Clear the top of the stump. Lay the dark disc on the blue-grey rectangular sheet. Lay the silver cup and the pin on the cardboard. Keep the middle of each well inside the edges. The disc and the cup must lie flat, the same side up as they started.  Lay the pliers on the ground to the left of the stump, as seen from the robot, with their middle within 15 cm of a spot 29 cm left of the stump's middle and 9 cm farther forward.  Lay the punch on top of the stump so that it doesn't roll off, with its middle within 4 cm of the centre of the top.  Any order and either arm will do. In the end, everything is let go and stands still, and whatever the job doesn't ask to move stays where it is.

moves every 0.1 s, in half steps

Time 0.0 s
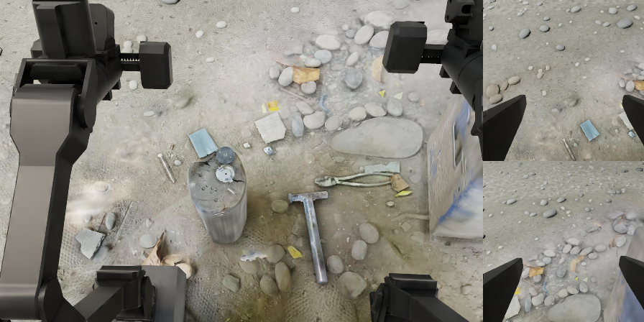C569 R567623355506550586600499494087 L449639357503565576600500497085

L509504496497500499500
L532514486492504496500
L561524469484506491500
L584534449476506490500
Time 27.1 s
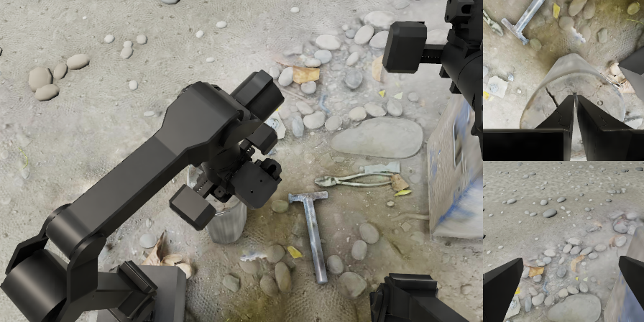C569 R567623355506551586600499494086 L493668310507600498437503422002

L499468503507500493500
L501470502507500493500
L500470500507500493500
L501470502507500493500
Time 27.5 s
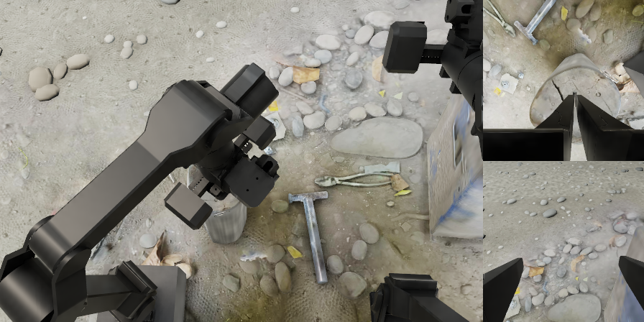C569 R567623355506551586600499494086 L493663310512599503437509423002

L501468502507500493500
L500468500507500493500
L501470497507500493500
L500470500507500493500
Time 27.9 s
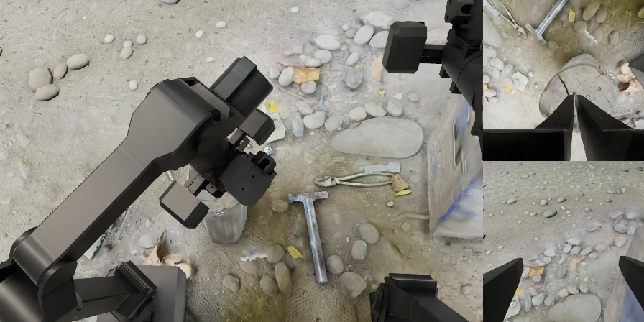C569 R567623355506551586600499494086 L493657310516598507438516423002

L500470500507500493500
L501480502504500495500
L501492502
hold
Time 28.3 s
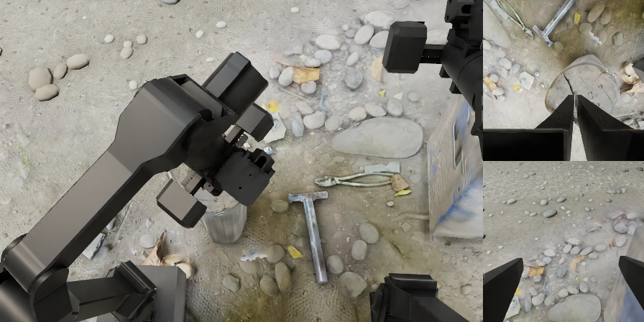C569 R567623355506551586600499494086 L493654310519598509438520424002

hold
hold
hold
L502502503500498500500
L510508515500490500500
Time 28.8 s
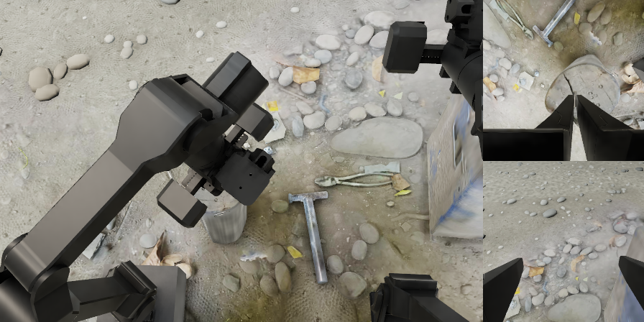C569 R567623355506550586600499494086 L493654311519598509439519423002

L520516530499482498500
L530526548498474497500
L537538559495466496500
L542548570495458496500
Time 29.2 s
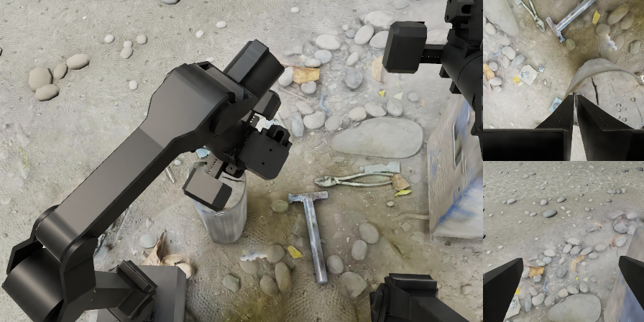C569 R567623355506550586600499494087 L500660320519598511455518412002

L546558580494454494500
L548568586496448493500
L547580589494446492500
L543592589494442492500
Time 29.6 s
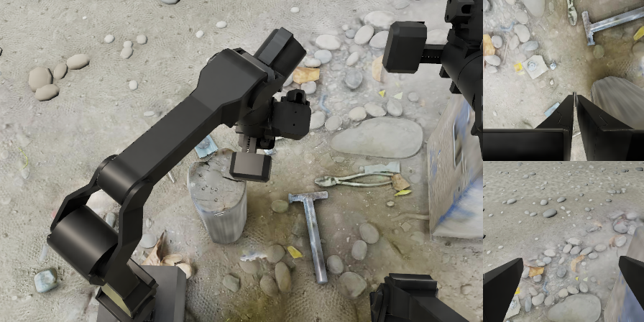C569 R567623355506550586600499494087 L508676337518597514490516402002

L537600588494440492500
L532606584493440490500
L527610580493440490500
L520612573495440489500
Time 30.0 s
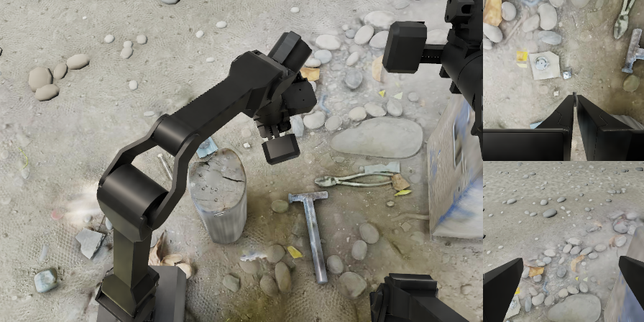C569 R567623355506550586600499494087 L514698353517597517532511406002

L515612565495442489500
L508608555495448489500
L502602547496452491500
L500590539497456492500
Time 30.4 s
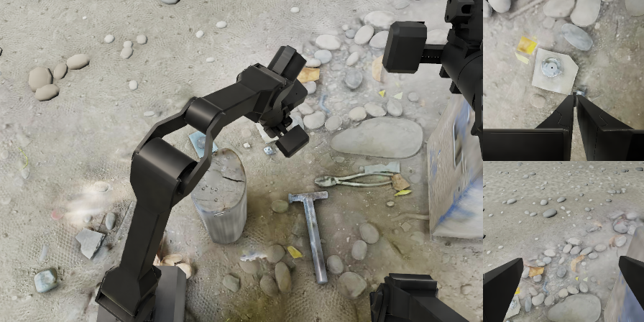C569 R567623355506550586600499494087 L515720363516597520564505423002

L497582528496462493500
L498564523497470492500
L497546517498478494500
L499526510501486497500
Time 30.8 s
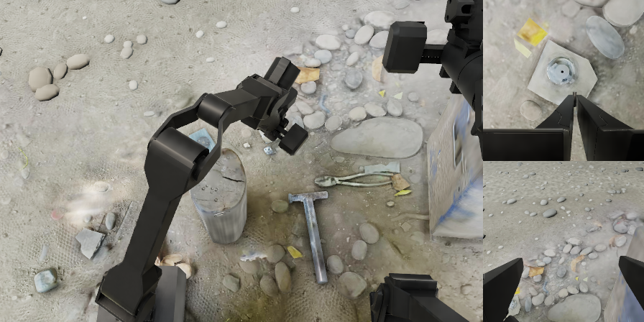C569 R567623355506550586600499494087 L513732367515597521578502437002

L499510503
hold
hold
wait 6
L498512501488500508500
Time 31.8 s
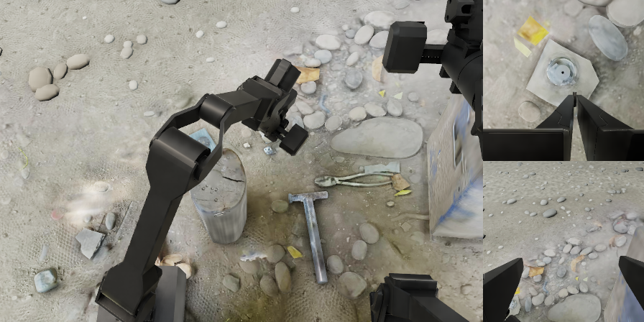C569 R567623355506550586600499494087 L514733368514597521578502438002

L497522499475500517500
L496526498473500518500
L498528497480500513500
L501516502490500507500
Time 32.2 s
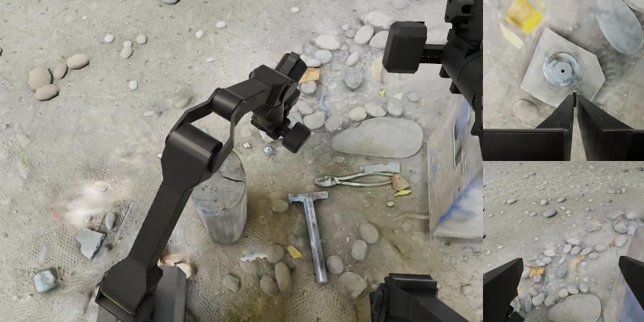C569 R567623355506550586600499494087 L513737367504600506578500438002

L500510500
L500510500
L500512500
L498510501
